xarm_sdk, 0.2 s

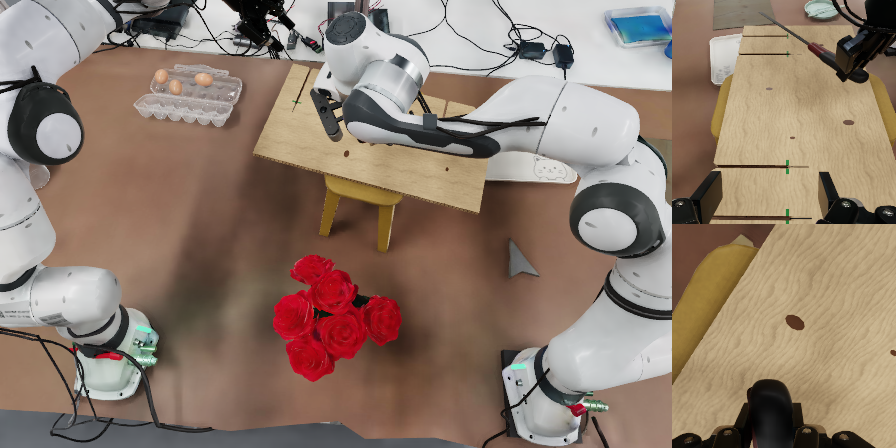R 455 -52 337, 16 -19 -97, 90 44 6, 31. L 624 162 448, -14 -72 -68, -98 19 1, 71. Camera -206 -18 1196, 44 3 -90, 9 -100 2
right.set_servo_cartesian([454.6, -52.1, 336.7, 176.4, 13.6, 115.2])
right.set_gripper_position(302)
left.set_servo_cartesian([624.0, 161.6, 448.4, 179.5, -47.0, -100.7])
left.set_gripper_position(683)

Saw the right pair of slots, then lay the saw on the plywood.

right.set_servo_cartesian([446.7, -28.1, 298.5, 179.9, 15.8, 116.6])
right.set_gripper_position(0)
left.set_servo_cartesian([624.9, 159.7, 447.1, 179.6, -47.0, -100.7])
left.set_gripper_position(677)
